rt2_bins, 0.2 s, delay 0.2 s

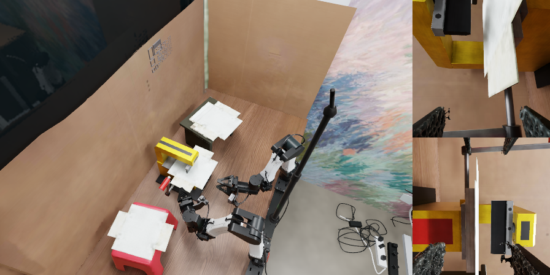R 308 31 185, 96 29 1, -1 0 100, 54. L 446 164 200, 70 -70 -9, -11 2 -99, 63. Camera 106 617 1367, 26 -55 -79, -90 -43 0

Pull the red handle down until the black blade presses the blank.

0 119 142 129 128 128 121 103 127 134 143 136 136 145 76
